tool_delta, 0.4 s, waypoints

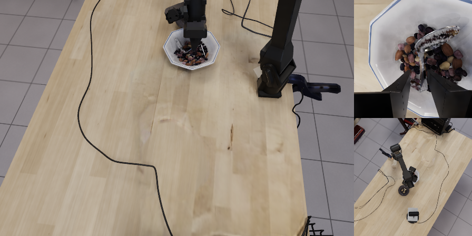R 54 543 527, 1 93 -36, 4 36 93, 23. Camera 597, 0 89 45, 100 0 0

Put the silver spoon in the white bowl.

R498487437475505500501
